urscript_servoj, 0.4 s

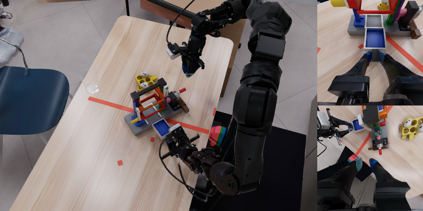R joints 41 55 -54 120 75 -16 -76, 221 -90 224, 8 37 -92, 60 -76 -25, 19. L joints 9 -39 43 78 -23 -4 -14, 225 99 53, 66 -55 -51, -64 -77 0, 16. Camera 99 646 1151, 16 -52 -84, -95 -30 0
servoj([0.7233, 0.9567, -0.9379, 2.0960, 1.3162, -0.2848, -1.3312]) # right
rq_move(202) # right
servoj([0.1590, -0.6740, 0.7587, 1.3534, -0.4072, -0.0663, -0.2387]) # left
rq_move(211) # left

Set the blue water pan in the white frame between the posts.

servoj([0.7202, 0.9561, -0.9408, 2.1030, 1.3137, -0.2938, -1.3317]) # right
rq_move(198) # right
servoj([0.1290, -0.6413, 0.7660, 1.3030, -0.3993, -0.0763, -0.2584]) # left
rq_move(255) # left
